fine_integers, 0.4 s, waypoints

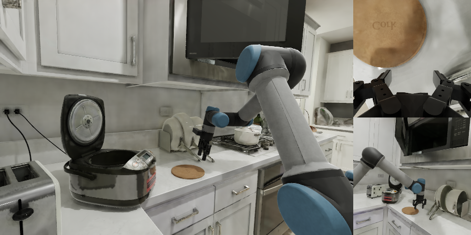R 695 -153 69, 13 13 -98, 91 -42 6, 70. Camera -21 568 393, 80 -59 -9, -59 -81 3
69543,-15254,6857,-25979,-16692,-2827,7006

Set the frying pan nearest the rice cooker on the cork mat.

75038,-18693,12871,-27962,-9283,-7764,4254
